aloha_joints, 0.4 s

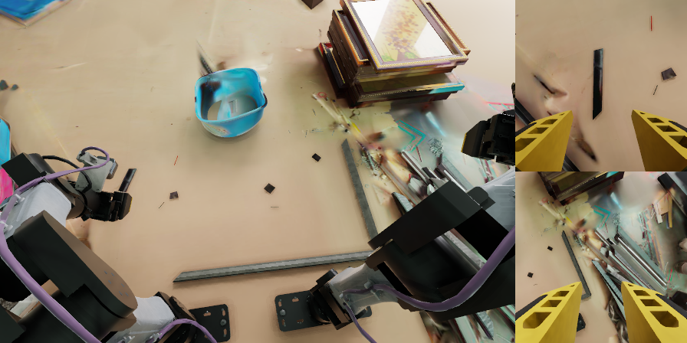R joints -65 93 104 -80 -17 -37, 189 -444 283, 41 -18 -89, -42 -91 -1, 45. L joints 36 89 51 -30 18 52, 298 309 79, 47 -3 -88, -30 -94 -13, 74. Camera -18 -7 687, 48 -7 -87, -15 -99 0
[0.634, 1.555, 0.898, -0.526, 0.305, 0.915, 0.79, -1.142, 1.624, 1.817, -1.400, -0.302, -0.643, 0.48]

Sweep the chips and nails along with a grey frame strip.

[0.665, 1.621, 0.872, -0.434, 0.346, 0.958, 0.78, -1.142, 1.624, 1.817, -1.400, -0.302, -0.643, 0.48]
